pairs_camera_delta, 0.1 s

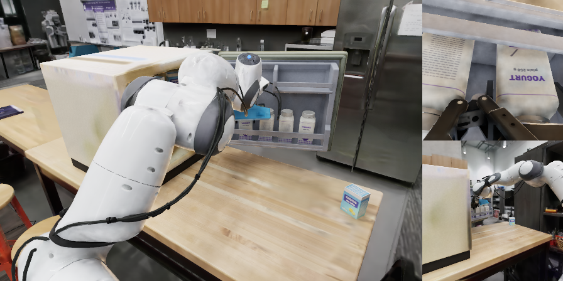R 140 -81 1127, 7 50 86, -100 0 8, 66. Camera 622, -4 -90 -44

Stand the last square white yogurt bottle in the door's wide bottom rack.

position x=+1 y=-5 z=+1 rotation rx=+0.8 ry=+0.3 rz=+0.0 grip=-1
